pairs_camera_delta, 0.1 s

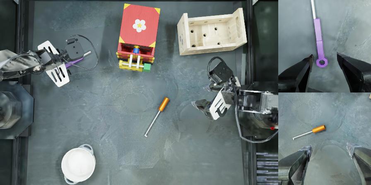R 193 11 802, -60 -9 79, 65 -63 42, 60. L -265 -92 899, 13 -3 99, 47 88 -4, 42. Camera 952, 2 -7 -100

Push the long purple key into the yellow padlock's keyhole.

L: position x=-4 y=-8 z=-1 rotation rx=-0.1 ry=+0.4 rz=-0.9 grip=-1
